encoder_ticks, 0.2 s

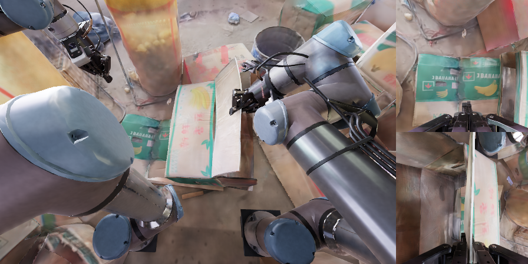R joints -68 -72 -120 -64 117 30, 382 -105 475, 3 51 -86, 5 86 51, 5. L joints -59 -100 -84 -99 82 215, 519 365 474, -12 -23 -97, -3 -97 23, 0. Camera 82 0 945, 42 3 -91, 3 -100 -1
1279,1225,687,1319,3384,2390,5,1376,915,1094,922,2980,4496,0

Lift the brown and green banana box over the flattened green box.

1270,1207,641,1385,3419,2376,0,1376,915,1094,922,2980,4496,0
